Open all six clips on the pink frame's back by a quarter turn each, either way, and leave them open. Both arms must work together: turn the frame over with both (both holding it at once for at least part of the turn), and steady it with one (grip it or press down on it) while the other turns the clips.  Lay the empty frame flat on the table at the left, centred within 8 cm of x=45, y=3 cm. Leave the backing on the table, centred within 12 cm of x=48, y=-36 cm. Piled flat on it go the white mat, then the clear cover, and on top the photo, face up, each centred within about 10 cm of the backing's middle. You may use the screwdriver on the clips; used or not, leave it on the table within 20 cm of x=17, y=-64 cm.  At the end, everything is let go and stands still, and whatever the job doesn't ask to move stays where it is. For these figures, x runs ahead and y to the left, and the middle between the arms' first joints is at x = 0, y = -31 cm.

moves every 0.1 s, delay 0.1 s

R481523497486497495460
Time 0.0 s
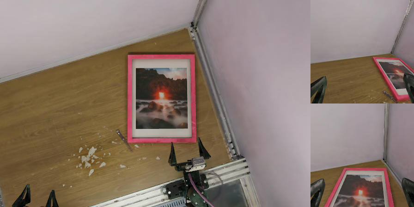C585 R531726241484507599598511515083 L402726198517502599597481484090

R463546494472495490460
R440560490463489485460
R440559489461490482482
R448554490463494480487
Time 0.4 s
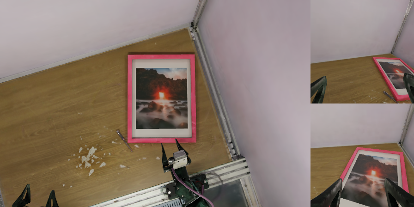C585 R508744237468544584594503535035 L402726198517502599597481484090

R450550490464494481500
R447547488465492483500
R443546486464490484500
R440547483463489485500
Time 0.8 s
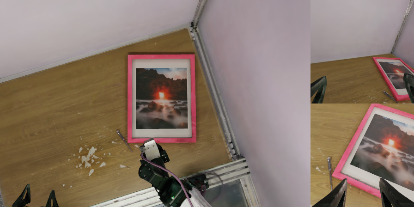C585 R490763235477579557590495544033 L402726198517502599597481484090

R438545480462487485500
R433543484464487487500
R430542488465487488500
R439544497473490492500
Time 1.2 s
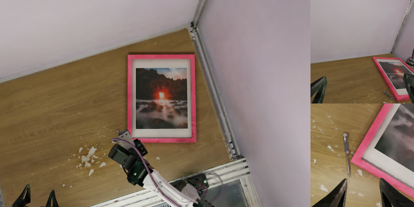C585 R472778234486595527584497554033 L402726198517502599597481484090

R451546504479492495500
R475547506486494496500
R488545510491496497500
R494526509496498500500
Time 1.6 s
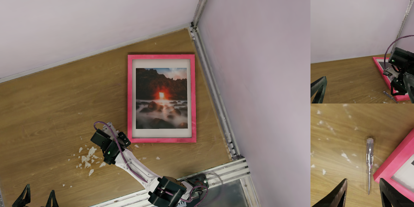C585 R461796235494599508581500559033 L402726198517502599597481484090

R495510508
R496499503
R497497500
R499497499
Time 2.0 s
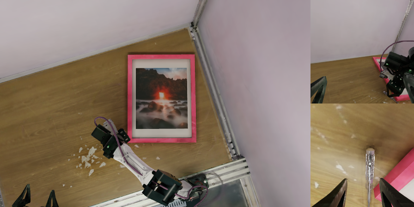C585 R460799238492599508581502559033 L402726198517502599597481484090

R500497498
R500497498
R500497497
R500497497
R500497497
R501497498
R501497498
R501497498
R501497498
R501497498
R501497498
R501497498
R501497498
R501497498
R501497499
R501497499
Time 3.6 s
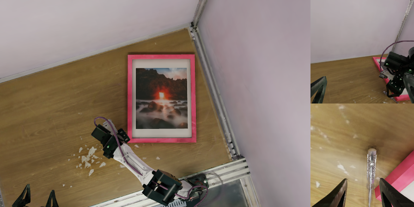C585 R460799238492599507580502559033 L402726198517502599597481484090

R500497500
R500497501
R500497501
R499497501
R500500502
R501502503
R501503503
R502506504
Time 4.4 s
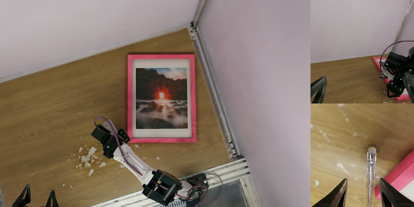C585 R460799238492599507580502560033 L402726198517502599597481484090

R503509505
R503510505
R503511505
R503512505500501500500
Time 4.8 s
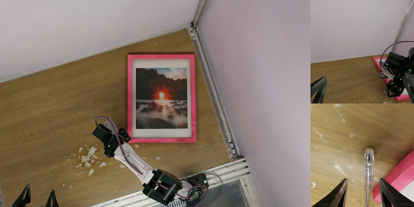C585 R461800239492599507580502560033 L402726198517502599597481484090

R502513504
R502515503
R502517502
R502517501
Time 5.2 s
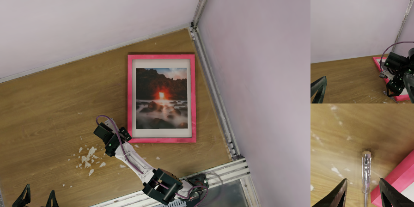C585 R461801239491599507580503559033 L402726198517502599597481484090

R502519501
R502519501
R502518501
R502518501
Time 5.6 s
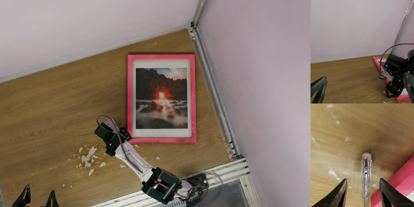C585 R461804239491599507580503559033 L402726198517502599597481484090

R501518501
R501518501
R502519501
R502519501
